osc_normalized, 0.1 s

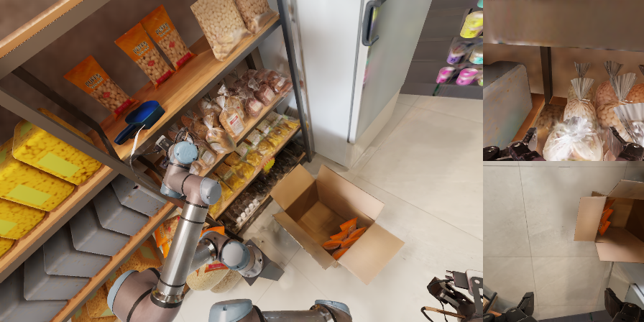R 369 -317 1105, 48 -1 -88, -1 100 -2, 88. L 131 696 1207, -16 85 -50, 98 19 0, 88. Camera 165 -101 1802, 18 60 -78, 67 -65 -35

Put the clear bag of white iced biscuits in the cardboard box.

[0.000, 0.000, 0.000, 0.000, 0.000, 0.000, -1.00, -0.004, 0.056, -0.035, -0.006, -0.003, -0.004, -1.00]
